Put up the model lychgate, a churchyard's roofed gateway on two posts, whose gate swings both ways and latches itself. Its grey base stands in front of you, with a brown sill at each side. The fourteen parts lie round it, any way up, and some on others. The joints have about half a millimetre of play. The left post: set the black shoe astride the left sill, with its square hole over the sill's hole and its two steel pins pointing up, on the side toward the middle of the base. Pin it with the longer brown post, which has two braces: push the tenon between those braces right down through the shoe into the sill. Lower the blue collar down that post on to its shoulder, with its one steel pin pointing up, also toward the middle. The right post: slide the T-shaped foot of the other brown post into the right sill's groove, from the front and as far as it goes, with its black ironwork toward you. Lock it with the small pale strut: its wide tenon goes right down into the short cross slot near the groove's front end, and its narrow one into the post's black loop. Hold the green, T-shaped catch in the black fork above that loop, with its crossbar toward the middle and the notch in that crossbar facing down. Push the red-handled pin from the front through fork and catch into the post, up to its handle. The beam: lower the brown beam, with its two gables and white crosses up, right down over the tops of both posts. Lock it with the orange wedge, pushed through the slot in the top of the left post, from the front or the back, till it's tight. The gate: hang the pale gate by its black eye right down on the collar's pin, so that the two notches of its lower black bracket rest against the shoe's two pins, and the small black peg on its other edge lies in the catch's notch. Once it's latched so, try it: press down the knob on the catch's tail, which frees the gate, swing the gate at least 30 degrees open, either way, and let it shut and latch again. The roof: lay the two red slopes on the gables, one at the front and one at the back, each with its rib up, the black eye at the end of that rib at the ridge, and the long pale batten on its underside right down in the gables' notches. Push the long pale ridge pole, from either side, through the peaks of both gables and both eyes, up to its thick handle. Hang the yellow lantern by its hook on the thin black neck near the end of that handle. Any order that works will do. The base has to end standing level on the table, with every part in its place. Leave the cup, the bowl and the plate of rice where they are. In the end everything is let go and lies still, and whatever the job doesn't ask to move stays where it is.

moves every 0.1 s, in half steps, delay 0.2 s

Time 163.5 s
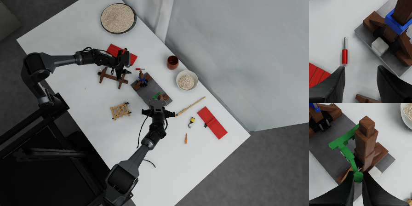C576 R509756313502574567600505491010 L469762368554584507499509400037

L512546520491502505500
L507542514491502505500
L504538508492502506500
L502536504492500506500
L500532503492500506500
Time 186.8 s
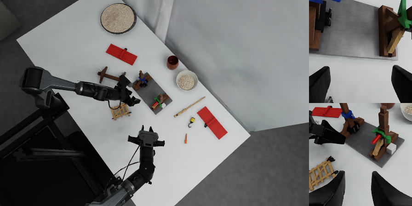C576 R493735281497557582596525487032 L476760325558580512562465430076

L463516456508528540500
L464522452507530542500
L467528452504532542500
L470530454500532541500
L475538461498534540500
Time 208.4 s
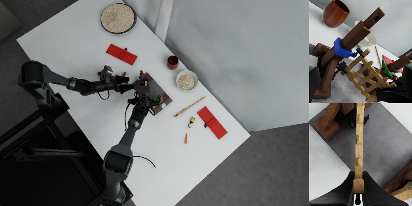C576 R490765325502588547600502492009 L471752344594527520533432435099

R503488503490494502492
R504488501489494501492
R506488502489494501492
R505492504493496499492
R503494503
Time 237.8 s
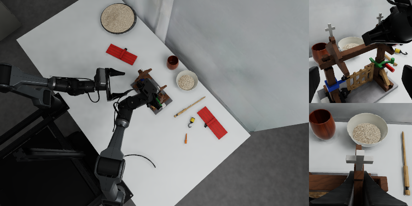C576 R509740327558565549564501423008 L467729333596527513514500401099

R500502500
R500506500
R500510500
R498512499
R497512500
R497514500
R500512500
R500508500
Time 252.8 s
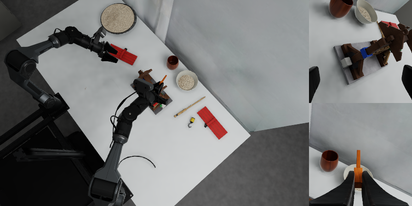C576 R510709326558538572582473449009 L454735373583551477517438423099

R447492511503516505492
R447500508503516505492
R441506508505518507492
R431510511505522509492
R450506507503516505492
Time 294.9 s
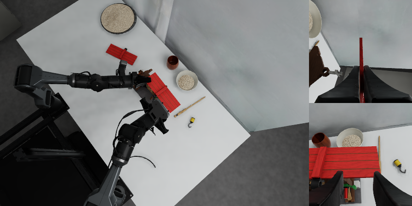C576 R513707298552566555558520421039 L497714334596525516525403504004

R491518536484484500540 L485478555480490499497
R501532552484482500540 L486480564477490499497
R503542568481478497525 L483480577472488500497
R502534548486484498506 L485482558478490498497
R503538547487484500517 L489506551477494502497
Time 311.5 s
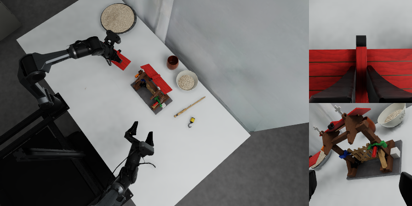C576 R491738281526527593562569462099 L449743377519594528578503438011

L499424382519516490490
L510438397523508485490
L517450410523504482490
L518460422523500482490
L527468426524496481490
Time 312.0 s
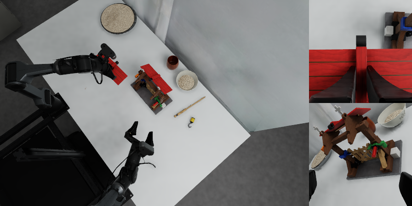C576 R491738281526527593562569462099 L449729354527590535571506429011

L538474430526494478490
L536480441524494478490
L547492450524494481490
L558502455524492481490
L564504457524492481490
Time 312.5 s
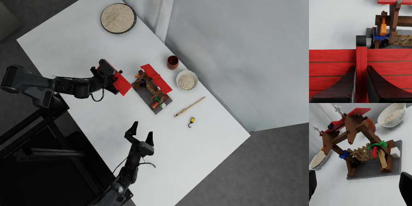C576 R491738281526527593562569462099 L456724339540577549572506431011

L572504464517498480490
L578502469511504481490
L580504473508508481490
L582506477506512484490
L575506482503514487490
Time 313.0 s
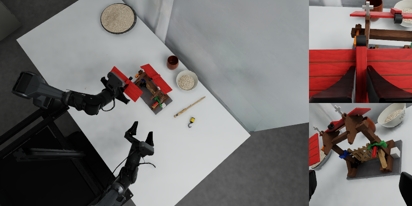C576 R491738281526527593562569462099 L470728332547566558574506433011

L566506487502514488490
L552502494502510491490
L543500502501506493490
L536498507501504496490
L530496507501504496490
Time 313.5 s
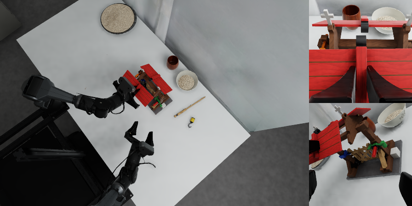C576 R491738281526527593562569462099 L483731328557562554568502426012

L526496506
L525496505503504497490
L523494506503504497490
L523494506504506498490
L520494507504504498490
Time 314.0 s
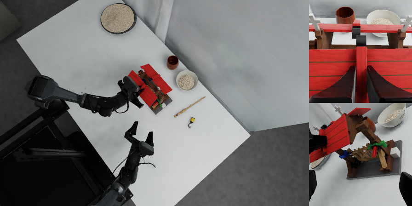C576 R491738281526527593562569462099 L488733329560561552566499425012

L515492504
L510490503
L509490502
L506488502
L506490502
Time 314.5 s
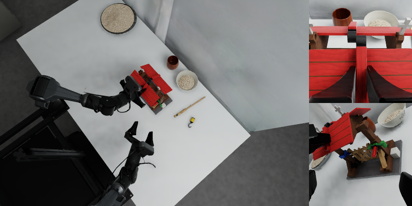C576 R491738281526527593562569462099 L490734329561561551565499424012

L506490502
L505492504
L502496504
hold
hold
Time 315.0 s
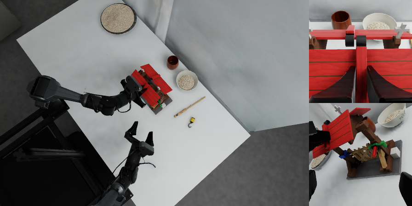C576 R491738281526527593562569462099 L491733329562560551564499423012

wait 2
L502502504
L505504507
L506510508
L506512508
L508514506
L506512502
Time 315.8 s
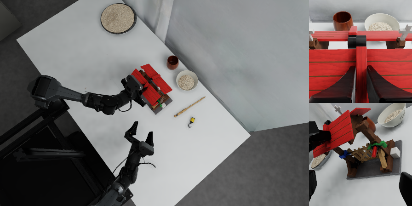C576 R491738281526527593562569462099 L491733331561560552565500424012

L504512501
L503514500
L503514500
L503512500
L501512498
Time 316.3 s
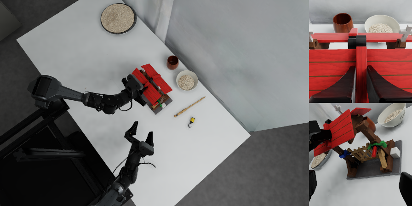C576 R491738281526527593562569462099 L492733331561559552565500424012

L500512497
L500512497
L500510497
L500510497
L500510497
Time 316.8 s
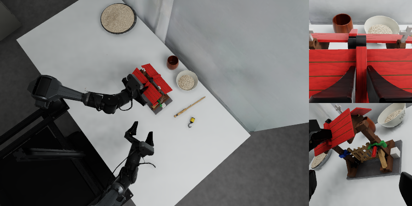C576 R491738281526527593562569462099 L492733332562559552565499424012

L500510497
L500508497
L500508497
L500508497
L500508497
L500508497
L498506499
L498506499
L500506497
L500506497
L498506499
L498506499
L497500497496502507490
L495494496493506512490
L498500499494504511490
L502506501496502507490
L503512503
L503512503
L502512501
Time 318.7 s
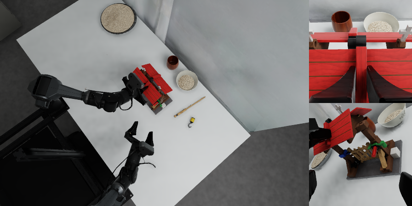C576 R491738281526527593562569462099 L492733332560562550563500423012

L502510501
L504512501
L503512503
L502510501
L502510501
L502512501
L502510501
L503510500
L503510503
L502512501
L503510500
L500504497
L497498497498502506490
L500504500498502506490
L502510501
L505514504
L505512504
L503512503
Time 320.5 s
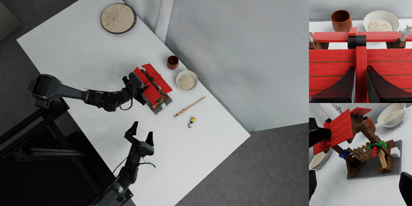C576 R491738281526527593562569462099 L492733332560563549563501422012

L503512503
L504512501
L503512503
L503512503
L503512503
L503512503
L503512503
L503512503
L503512503
L503512503
L503512503
L501506498
L498498493
L500504497
L502508501
L504488508
L502488510
L502488510
L504486508
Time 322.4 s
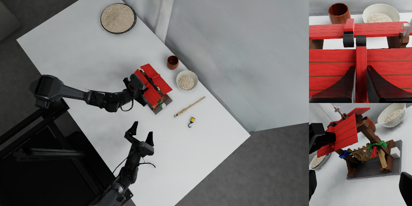C576 R491738281526527593562569462099 L492736331558566548562501422011

L501486508
L501486508
L501486508
L501488508
L502486510
L501488508
L501486508
L501486508
L501486508
L501486508
L501490506504498493490
L499494504507496488490
L497496500510496485490
L497498497510496485490
L497500500509498489490
L499502502505498494490
hold
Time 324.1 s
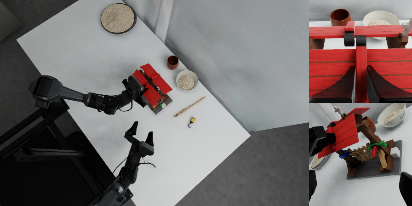C576 R491738281526527593562569462099 L492737331562559551564500423011

L500502503
hold
L500502503
L505504507
L506504508
L506504508
L506504508
L506504508
L506504508
L506504508
L506504508
L506504508
L506504508
L506504508
L506504508
L506504508
L506504508
L506504508
L508506512
L507508516501498498490
L507508516
L506508515
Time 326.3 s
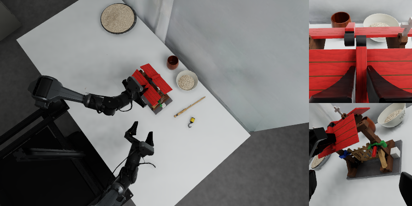C576 R491738281526527593562569462099 L492736331563557552564500423011

L503508515
L501506511
L500506513
L500506513
L500506513
L500506513
L500506513
L500506513
L500506513
L500506513
L500506513
L499502507
L497498503
L496496499
L495492496
L493488496
L491484498
L491480495
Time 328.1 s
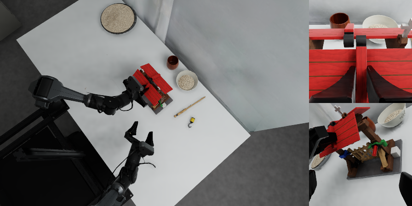C576 R491738281526527593562569462099 L493737331564557552564499423011

L489474494
L489476494
L491476495
L493480496
L496482499
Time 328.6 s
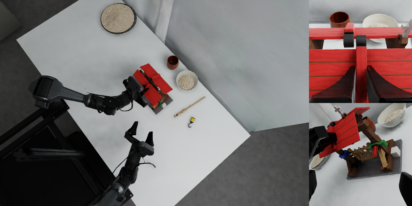C576 R491738281526527593562569462099 L493737331563558552564499423011

L497486500
L499488502
L499488502
L497486500
L496486502
L496488502
L496488502
L496488502
L497488500
L497490500
L499490502
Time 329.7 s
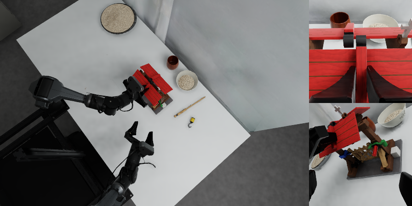C576 R491738281526527593562569462099 L493737331563557552564499423011

L499490502
L499490502
L499492502
L499492502
L499492502
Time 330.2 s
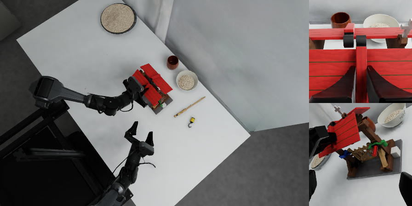C576 R491738281526527593562569462099 L493736331562557553564501423011

L499494502
L499494502
L499494502
L499494502
L499494502
L499494502
L500496500
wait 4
L500502503498498499490
L499506504
L499510504
L499512504
L502510504
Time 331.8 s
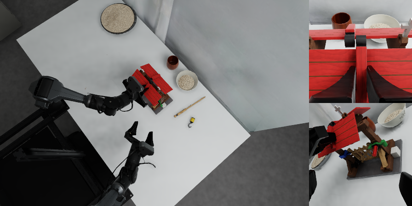C576 R491738281526527593562569462099 L492736331562557553565501424011

L502510504
L503510503
L503510503
L506512505
L509512508
L508512506
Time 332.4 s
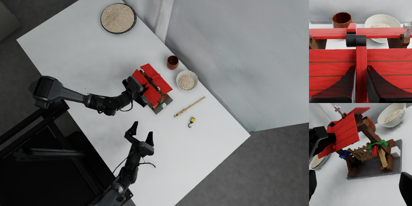C576 R491738281526527593562569462099 L492737331562557554565500424011

L508512506
L506512505
L506512505
L506512505
L506512505
L506510505
L505510504
L502508501
L502506501
L502506501
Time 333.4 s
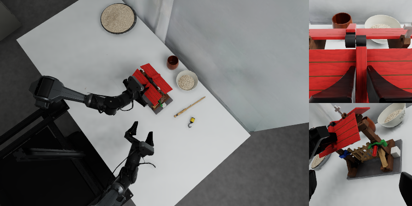C576 R491738281526527593562569462099 L493737332562557554565500424012

L502506501
L502506501
L500504500
L500504500
L500504500
L500504500
L500504500
L500504500
L500504500
hold
R527504515490504497500 L500500500
R552506528481508495500 L500498500
R563506531478510492500 L500496500
R570510532474512491490 L499496502500500500517
R575516531471514491490 L499496502500500500517
R577516533471514491495 L499496502500500500513
R578518531470514493484 L489494501
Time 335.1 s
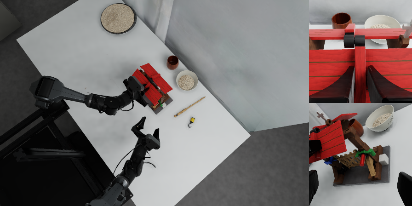C576 R501740287532537587562561451093 L494737331563557553564499424020

R580522532467514493485 L485490496
R569520529470512496493 L484490494
R568524528467512499484 L472480484
R569528529463512501484 L458470475
R557524522469508500492 L457466477
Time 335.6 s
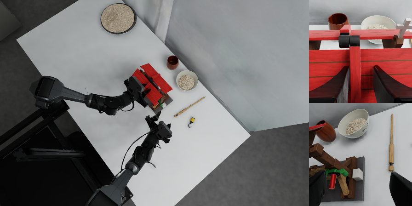C576 R517744293542553574559546433072 L494737331564557552564499423027

R550526518467506502484 L466432475500506500500
R547530518468506504484 L475400474501518498500
R541528519469506506492 L479392475503522497500
R536532517470504508493 L477384481501526498500
R531534516468502507494 L471382488502528501500
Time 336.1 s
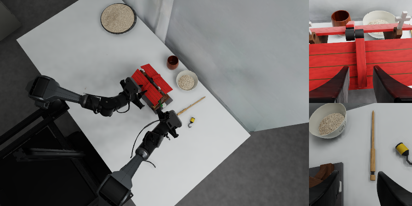C576 R529750298545569557553530421045 L489733328563559551561503421027

R528534516468502510500 L467382493500528503500
R524542515466502513500 L460386508499532504517
R521548515463500516500 L450394516495536509517
R512540510470498514500 L456414513495530506508
R505548509467496517500 L455428517492534506514
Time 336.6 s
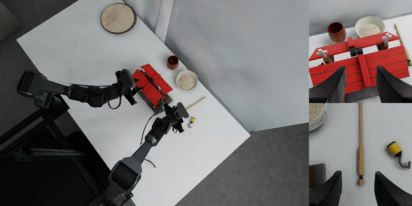C576 R536759302541583539550515415039 L485716329567563539545507411039

R501556511465494520500 L448440522488538508514
R497568513465492523500 L447448529484546507521
R491578508465492526500 L449452527480548502515
R490552502477494518500 L457464529478548495521
R492522501488496511500 L464472530475548490515
